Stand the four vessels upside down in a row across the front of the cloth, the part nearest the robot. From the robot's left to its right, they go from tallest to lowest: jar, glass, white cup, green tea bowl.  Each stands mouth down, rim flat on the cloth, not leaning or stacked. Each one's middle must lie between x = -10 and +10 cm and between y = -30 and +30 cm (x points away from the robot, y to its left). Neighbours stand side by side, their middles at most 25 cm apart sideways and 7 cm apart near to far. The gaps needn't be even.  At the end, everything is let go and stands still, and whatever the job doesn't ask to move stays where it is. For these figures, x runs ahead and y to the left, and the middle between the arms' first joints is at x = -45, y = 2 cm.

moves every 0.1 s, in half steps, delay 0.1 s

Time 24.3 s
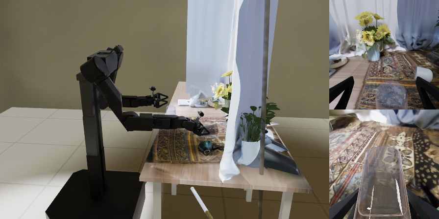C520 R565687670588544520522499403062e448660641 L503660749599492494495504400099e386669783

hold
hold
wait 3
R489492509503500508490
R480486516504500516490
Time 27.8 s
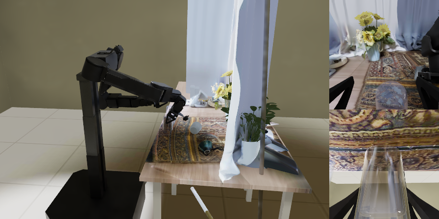C520 R501689715446584510482500402062e485612662 L503660749599492494495504400099e386669783

R515510486494504497490
R513510489496502496490
R513510489496504496490
R513510489494504497490
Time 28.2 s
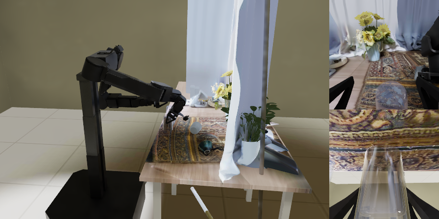C520 R501689715446584509483500402062e485611663 L503660749599492494495504400099e386669783

R513510491496504496490
R513510489496504496490
R515510486496504496490
R513510489496504496490
R513510489496504496490
R513510489496504496490
R513510489496504496490
R513510489496504496522
R513510489496504496522
R511508491496504498518
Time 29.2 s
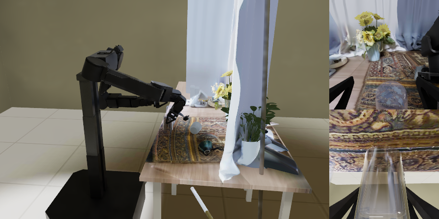C520 R502690714448585508482499402080e485611663 L503660749599492494495504400099e386669783

R506502497
hold
hold
hold
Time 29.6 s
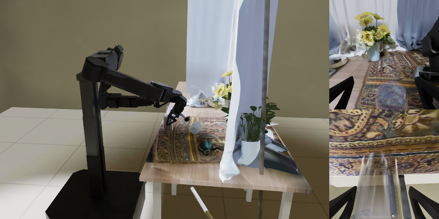C520 R503691713448585508481498402081e485611663 L503660749599492494495504400099e386669783

R504486502500500500505
R510472501500500500505
R533446493503492490513
R555424484506488479510e519426474
R568434473512478465507e518432446
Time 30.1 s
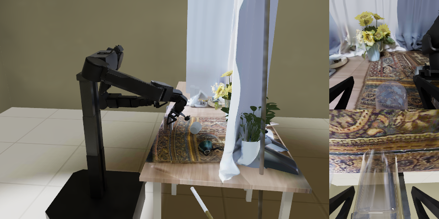C520 R506685713450586509483501401095e486608660 L503660749599492494495504400099e386669783

R566466459513470454500
R540492464518468458500
R526494477520466460500
R517492488522466460500
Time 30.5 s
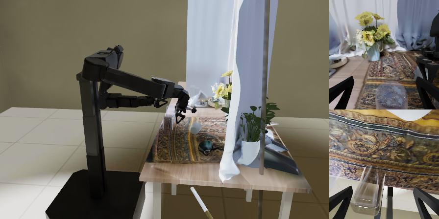C520 R520683705480598510507512401096e487602647 L503660749599492494495504400099e386669783

R513494489520468460500
R510500485520468462500
R509502487520466462500
R508500485518468460500
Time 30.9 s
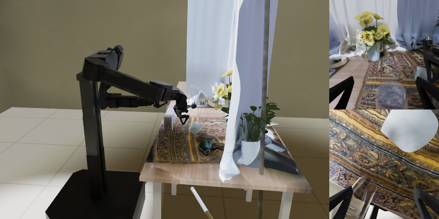C520 R525683702505598520531517407096e485603635 L503660749599492494495504400099e386669783

R508500483518470460500
R506504483518468462500
R506508479516468462500
R508508477516470462500e470526445
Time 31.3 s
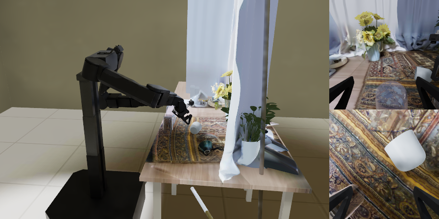C520 R530682700529588537557515419096e481606624 L503660749599492494495504400099e386669783

R510506479516472462500e471528451
R512508481518474462500
R522502478518472460500
R529504467516476460500
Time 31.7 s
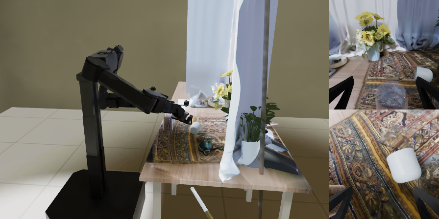C520 R533682700543567560581501441096e476611615 L503660749599492494495504400099e386669783

R532514456512478461500
R532518456511480467500
R538516458509484469500
R540512460506492477500
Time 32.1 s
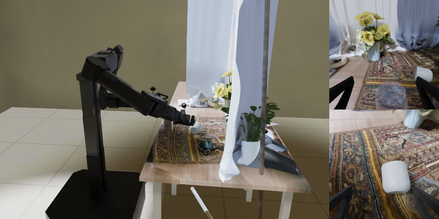C520 R538683695547547575588483455096e474612614 L503660749599492494495504400099e386669783

R533514466503496490500
R517506488
R508504499e498508502
Re496508498
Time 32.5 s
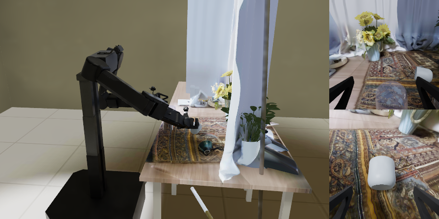C520 R542685690547545576588479458096e475613615 L503660749599492494495504400099e386669783

R502496504
R506492501
R506490501
R506492501
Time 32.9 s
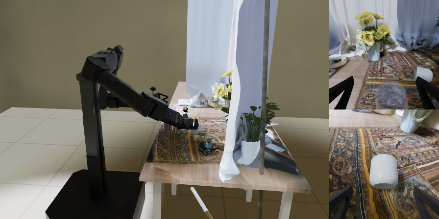C520 R541685690547545576588480457096e474614615 L503660749599492494495505400099e386669783

R504494502
R502496502
R502496502
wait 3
R519528528
R538558552500496500500
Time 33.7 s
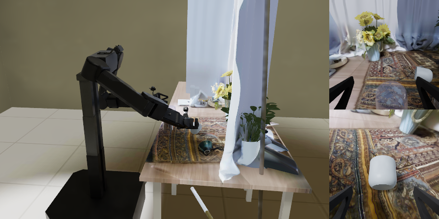C520 R542685691548544576588479457096e475615617 L503660749599492494495505400099e386669783

R541570564
R533572545494502503500
R523554508492506501494
R521540486492506501494
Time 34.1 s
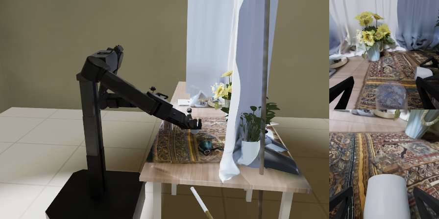C520 R549692705545542579589480459095e480620636 L503660749599492494495505400099e386669783

R505526485
R499522490
R490518499498500502463
R488518499498500502463
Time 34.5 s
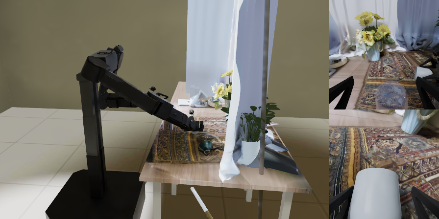C520 R552694703547543577588479457084e480621640 L503660749599492494495505400099e386669783

R488516499498498502476
R488516499498498502486
R490516499498500502486
R490514499498500502486
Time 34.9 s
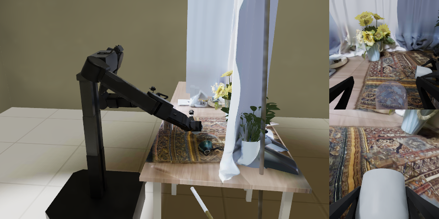C520 R552695703547543577588479458068e480621638 L503660749599492494495505400099e386669783

R488474499
R490434499
R492434497
R510444499506498495490e499480470
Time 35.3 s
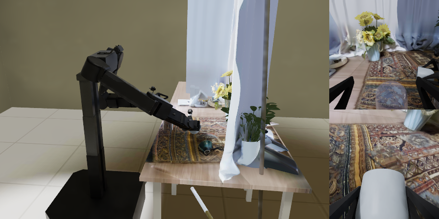C520 R547694702545548576589482459068e479620634 L503660749599492494495505400099e386669783

R523452508505498493490e503488492
R521456508505500493490
R518466502503502494490
R516468502504500496490
